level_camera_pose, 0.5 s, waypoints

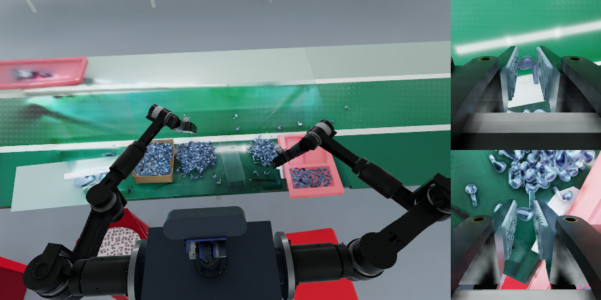R 217 1079 642, -18 93 31, 86 0 51, 17. L -196 1103 860, 6 85 52, 99 1 -13, 18. Camera 1152, -1 83 56, 100 1 0
R554770411482593531586500551017 L451776465506585552599501487018

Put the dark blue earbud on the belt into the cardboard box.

R526767433473584548587499550013 L445758460506585552599501487014
